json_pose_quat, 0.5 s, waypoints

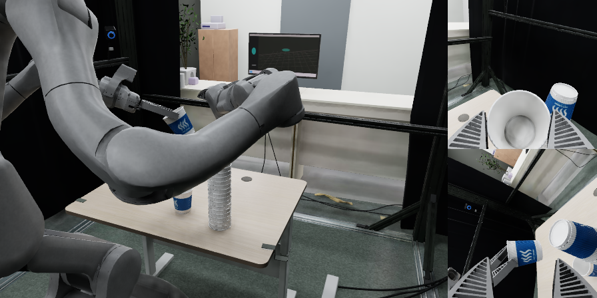R 399 -285 426, 66 67 -34, 2 -47 -88, 81. L 491 -104 371, 51 -76 -39, -78 -61 17, 82. Camera -447 -720 682, 84 39 -36, 42 -91 -1
{"right": {"position": [0.399, -0.285, 0.426], "rotation": [0.485, -0.801, 0.173, -0.306], "gripper": 0.081}, "left": {"position": [0.491, -0.104, 0.371], "rotation": [0.303, 0.769, -0.323, 0.462], "gripper": 0.082}}

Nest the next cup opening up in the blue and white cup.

{"right": {"position": [0.390, -0.297, 0.416], "rotation": [0.428, -0.835, 0.074, -0.338], "gripper": 0.083}, "left": {"position": [0.501, -0.104, 0.306], "rotation": [0.229, 0.822, -0.340, 0.396], "gripper": 0.080}}
